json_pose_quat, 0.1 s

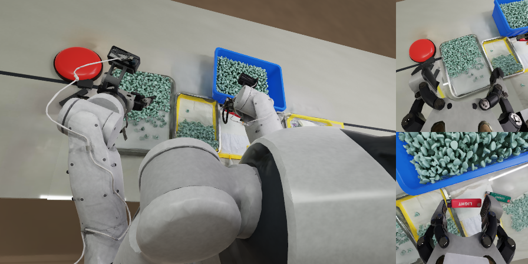R 446 -67 63, 47 -17 -86, -34 -94 0, 82. L 357 332 216, 79 -25 -56, -29 -96 1, 120. Camera -63 317 802, 45 -27 -85, -2 -96 29
{"right": {"position": [0.446, -0.067, 0.063], "rotation": [0.046, 0.951, -0.167, 0.257], "gripper": 0.082}, "left": {"position": [0.357, 0.332, 0.216], "rotation": [0.072, 0.873, -0.130, 0.464], "gripper": 0.120}}

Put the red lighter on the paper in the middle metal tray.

{"right": {"position": [0.453, -0.029, 0.066], "rotation": [0.034, 0.957, -0.129, 0.259], "gripper": 0.071}}
